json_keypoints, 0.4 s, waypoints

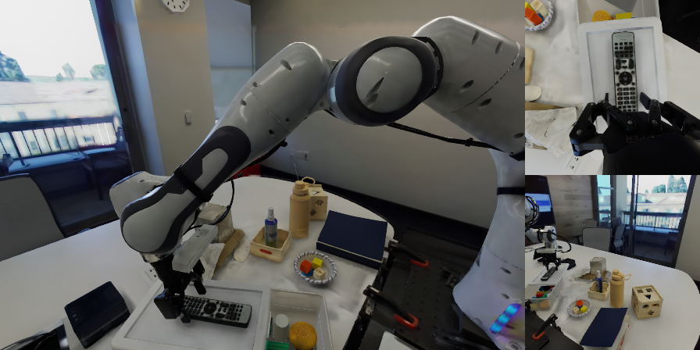R 545 348 135, -29 -15 -95, -44 90 -1, 74. Camera 163 539 625, 60 -72 -36, -77 -63 -2
{"arm": {"points": [579.5, 365.9, 248.4, 565.9, 306.3, 135.0, 524.6, 390.6, 134.5]}}

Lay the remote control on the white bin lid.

{"arm": {"points": [571.7, 362.0, 319.0, 560.0, 298.9, 205.5, 515.0, 390.4, 205.1]}}
